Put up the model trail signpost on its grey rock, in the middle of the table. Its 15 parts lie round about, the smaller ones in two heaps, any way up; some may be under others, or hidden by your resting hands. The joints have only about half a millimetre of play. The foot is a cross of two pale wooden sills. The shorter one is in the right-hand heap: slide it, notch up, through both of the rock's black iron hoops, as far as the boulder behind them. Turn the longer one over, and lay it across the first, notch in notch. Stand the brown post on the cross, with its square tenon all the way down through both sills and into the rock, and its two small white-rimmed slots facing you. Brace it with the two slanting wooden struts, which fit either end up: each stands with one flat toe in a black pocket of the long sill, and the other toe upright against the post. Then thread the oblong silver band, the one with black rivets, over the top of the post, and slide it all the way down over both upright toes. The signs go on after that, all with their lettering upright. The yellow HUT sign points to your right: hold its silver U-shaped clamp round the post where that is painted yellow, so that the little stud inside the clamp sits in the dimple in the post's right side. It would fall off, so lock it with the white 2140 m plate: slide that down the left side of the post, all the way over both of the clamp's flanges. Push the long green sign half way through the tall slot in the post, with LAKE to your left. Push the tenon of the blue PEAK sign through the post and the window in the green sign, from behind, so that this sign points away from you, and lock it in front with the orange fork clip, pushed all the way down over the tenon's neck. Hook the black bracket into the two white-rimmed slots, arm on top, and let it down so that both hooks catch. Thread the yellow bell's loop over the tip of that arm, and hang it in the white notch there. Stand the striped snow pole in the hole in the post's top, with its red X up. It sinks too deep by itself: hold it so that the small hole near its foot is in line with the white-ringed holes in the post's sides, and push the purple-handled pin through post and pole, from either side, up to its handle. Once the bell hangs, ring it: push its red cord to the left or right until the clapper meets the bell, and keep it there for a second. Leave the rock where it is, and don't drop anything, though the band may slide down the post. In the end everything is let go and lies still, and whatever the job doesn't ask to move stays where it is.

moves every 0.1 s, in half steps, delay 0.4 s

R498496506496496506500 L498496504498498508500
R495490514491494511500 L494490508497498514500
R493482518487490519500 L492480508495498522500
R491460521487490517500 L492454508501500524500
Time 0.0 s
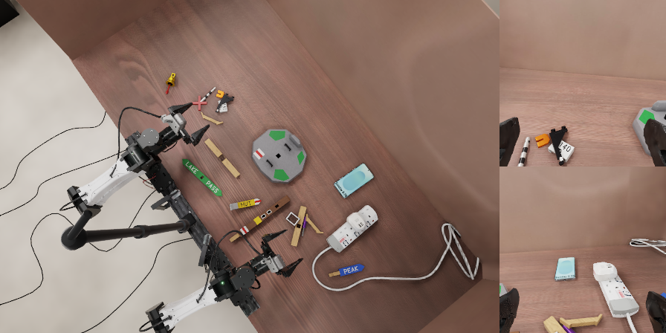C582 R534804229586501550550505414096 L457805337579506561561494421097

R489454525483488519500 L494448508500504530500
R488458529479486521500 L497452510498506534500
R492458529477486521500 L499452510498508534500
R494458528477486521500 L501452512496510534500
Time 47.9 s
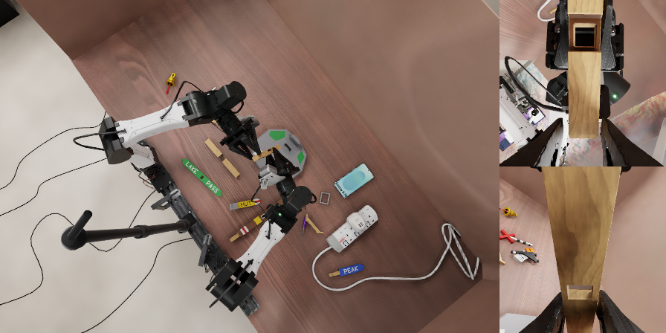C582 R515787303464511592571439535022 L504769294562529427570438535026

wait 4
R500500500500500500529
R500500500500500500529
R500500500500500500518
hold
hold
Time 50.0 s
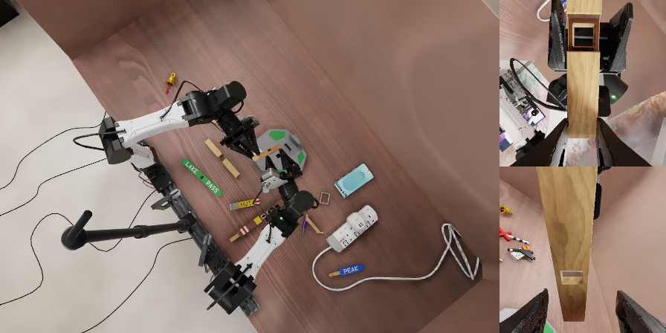C582 R517785299466511594571438533049 L504769294562529427570438535021

R550526497484504509500
R565536510479508511500
R575540514475512511500
R577548508473516512500 L510530491504500508490
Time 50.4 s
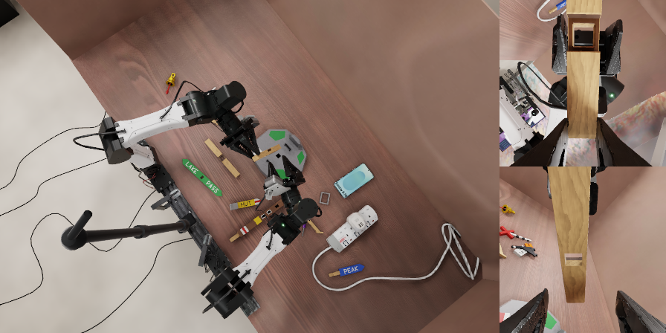C582 R519785294467511594573440533049 L504769294562529427570438535021

R580550504470518510500 L519556483509502516490
R562534501480512503500 L517554485509500516490
R560536497480512503500 L515560477519500513490
R560542491474512507500 L508562467527502511490
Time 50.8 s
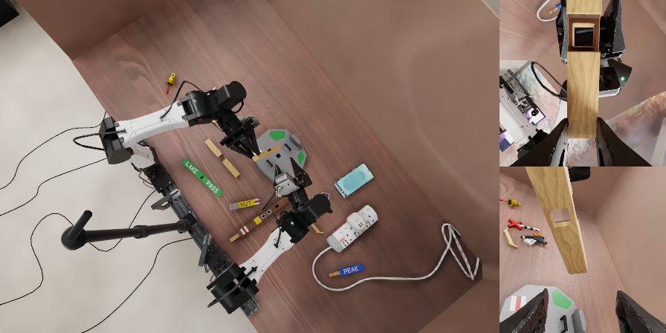C582 R526792294469522592581455538049 L504769294562529427570438535021

R554536493478510505500 L504556470525502509490
R551538489480508505500 L501568474529502510490
R547538483478508507500 L496582472533502514490
R547536483478506507500 L494584470533504514490
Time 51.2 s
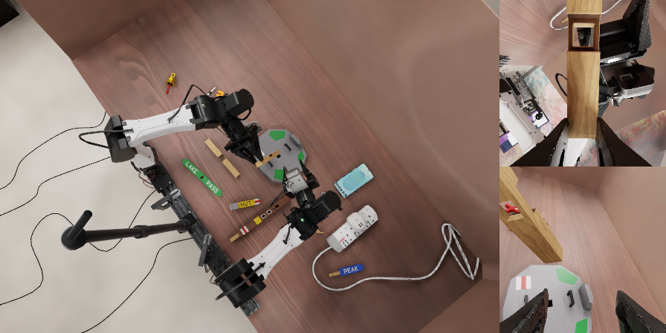C582 R533798293473535590587468538049 L506777290558538428576443531021

R545540479476506509500 L492590470537506516490
R545542475474506509500 L486594473541506516490
R539534480480504507500 L487580481535506512490
R537532478482502507500 L483582483539508512490
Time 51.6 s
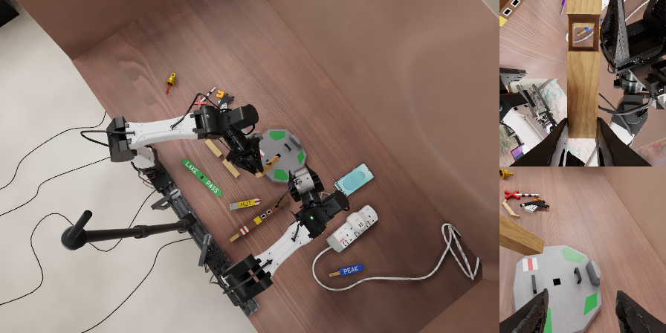C582 R538805290474546585591481538049 L506784283553549431580443521021

R531530476480502509500 L477588481545510514490
R527528474482500509500 L469596476549514513490
R525524477486500507500 L467598482553514513490
R521516487492500502500 L465592492553516511490
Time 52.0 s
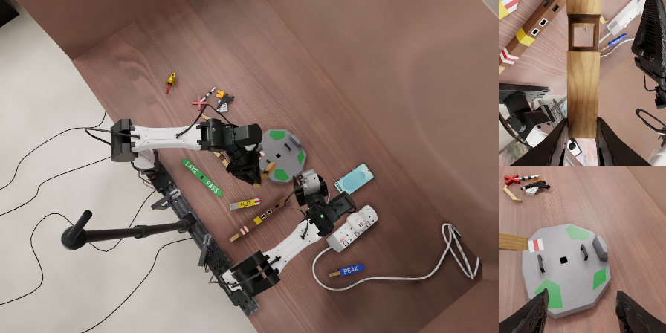C582 R542810286473556578593494536049 L505794276546563438584447507021

R520510495 L464588496555516511490
R516508499 L462582502557518509490
R514506499 L462578506556520507490
R514506499 L463572512556520507490
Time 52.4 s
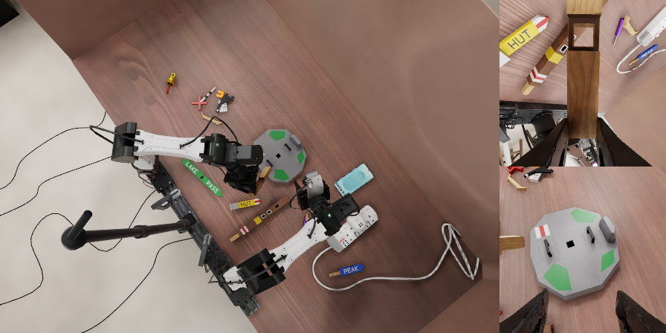C582 R543813282470562572593503536049 L500806270536578449587452489021

R510506499 L461568514556520505490
R506502500 L461562518556522505490
L461558520556524503490
R500496502 L468562528554524503490
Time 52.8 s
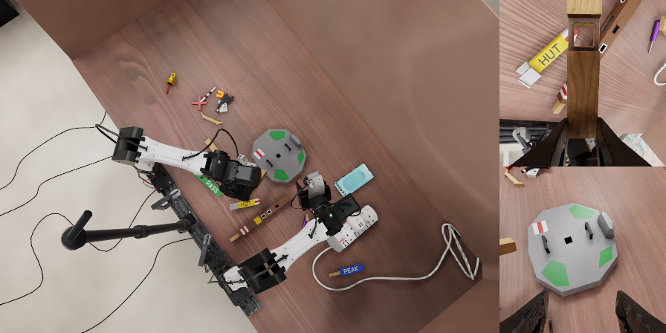C582 R545814282471564571593503535049 L494815266527590465587461468021

L472564532554526503490
L476570539554526503490
L480570543552526503490
L488552539540520500490
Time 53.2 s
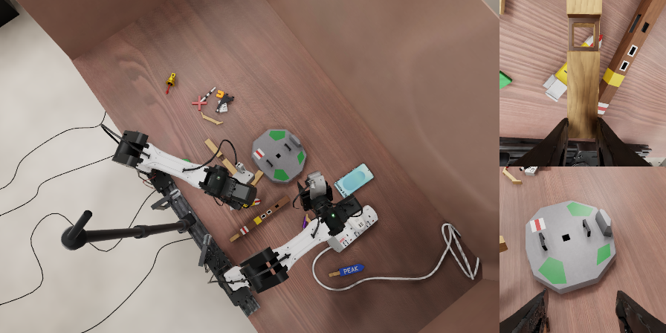C582 R546815282471564571593503536049 L489823264522596484582473449021

L496544538532516498490
L500538536528514498490
L498540534526514501490
L500538534522512501490
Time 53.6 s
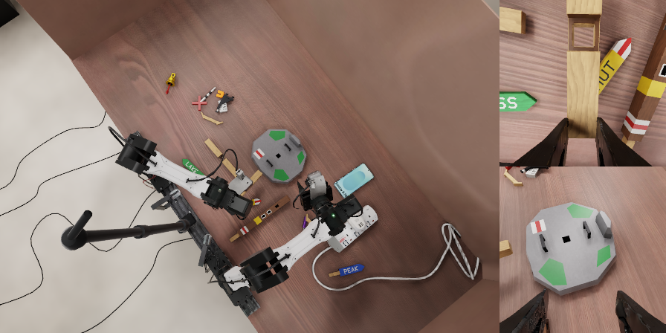C582 R546814282470563572593503536049 L485832266518598502574488434021

L500530532518508501490
L502526530516506501490
L502526532514504501490
L502526532514504499490
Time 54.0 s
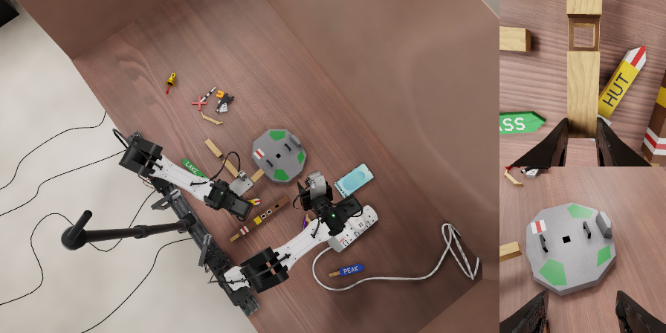C582 R546814282470563572593503536049 L486837269519598510570493429021

L500526534514504501490
L500522534514502501490
L498518530512500501490
L495514526512500499490
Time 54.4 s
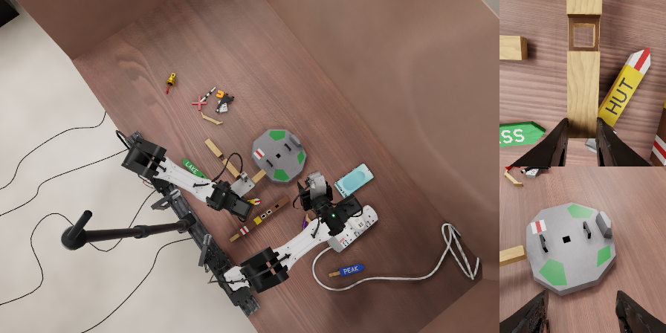C582 R546814282470563572593503536049 L486839270520597512567495426021

L495512524510500499490
L495512524510500499490
L495510524510500499490
L497506520508500500490
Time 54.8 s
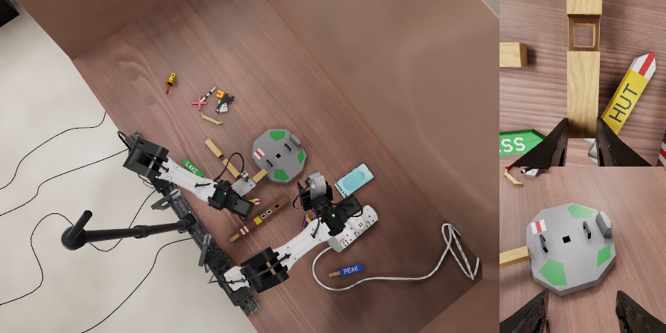C582 R546814282470563572593503536049 L487841271519597513566497425021

L501502514
L500500508
hold
hold
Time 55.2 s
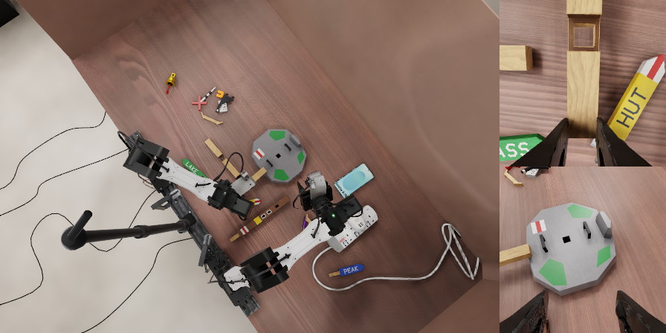C582 R546814282470563572593503536049 L486842273519597516566499425021

hold
hold
hold
hold
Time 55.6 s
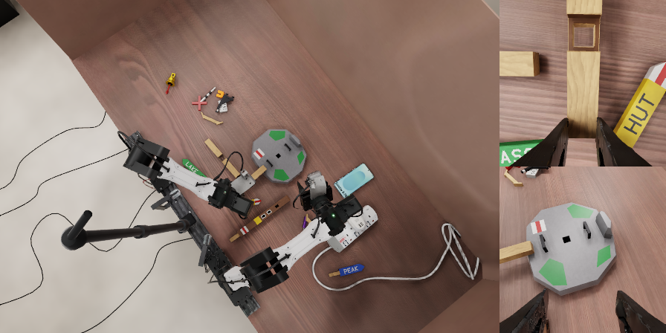C582 R546814282470563572593503536049 L486843274519597518566500425021

L504498500
L506500502502498500490
L508500502
L510498501
L512500503
L514502505
L516504505
L518502503
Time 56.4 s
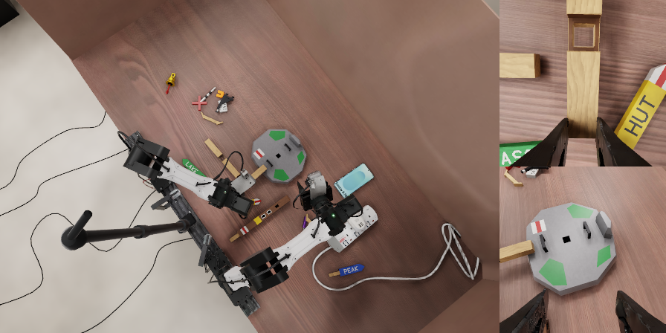C582 R546814282470563572593503536049 L486843275520596518566500425021

L518500501
L520498499
L518498497
L518498495
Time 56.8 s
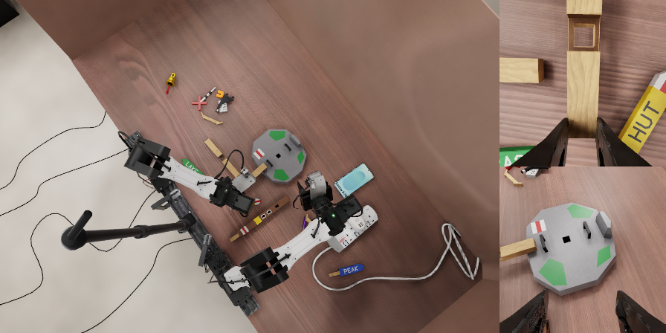C582 R546814282470563572593503536049 L487843276519596519567501426021

L516498493
L516496493
L516496493
L516496493
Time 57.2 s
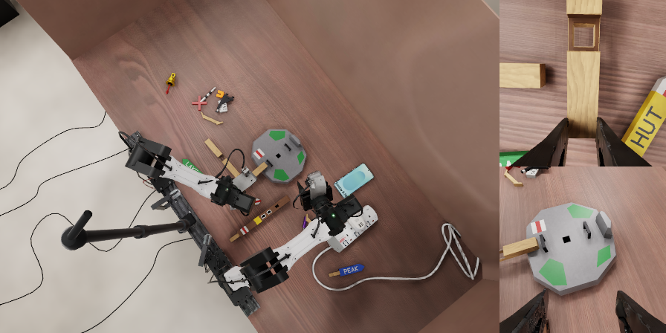C582 R546814282470563572593503536049 L487844277519596519567502425021

L514496493
L508496496
L504498496
hold
hold
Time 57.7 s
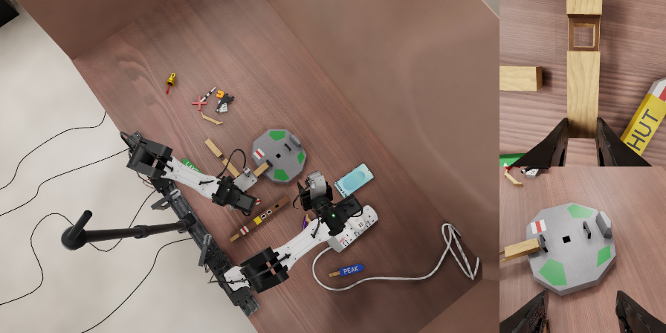C582 R546814282470563572593503536049 L489844277519596519567502425021

hold
L502500500
L502500502
L502500502
L502502502
L502502502
L502502502
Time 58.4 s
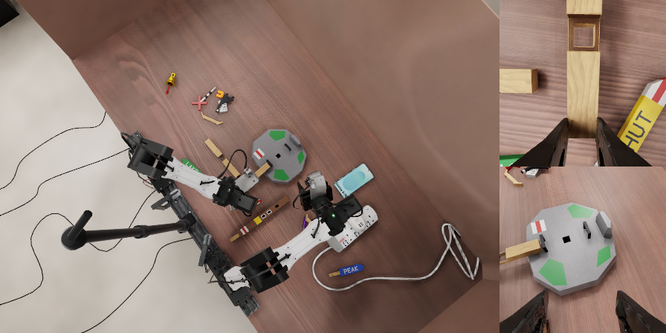C582 R546814282470563572593503536049 L490843276520596519567501425021

L502500502
L504500502
hold
hold
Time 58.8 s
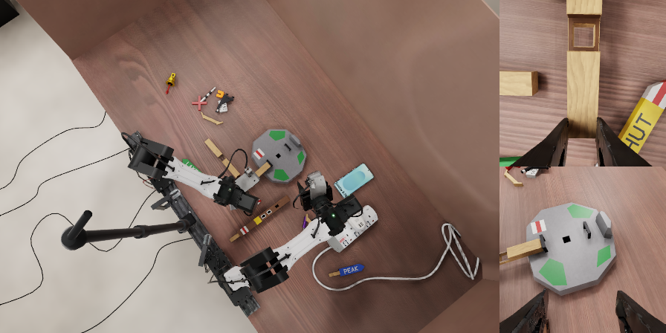C582 R546814282470563572593503536049 L490843277520596519567501425021

L502500500
L504500502
L504500502
L504500502
